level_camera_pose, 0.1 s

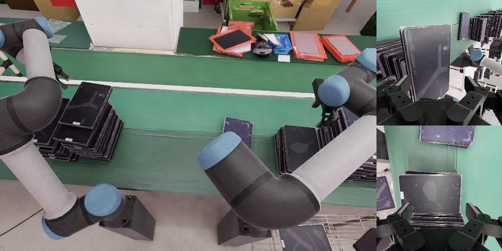R 508 667 475, 0 100 6, 11 -6 99, 85. L -542 691 667, 74 60 -30, 57 -80 -18, 85. Camera 1025, 0 84 54, 100 -1 0
R627667369500600506511494599085 L365673417574560470557420482085

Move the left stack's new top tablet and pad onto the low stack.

L354679429589540478538408487085
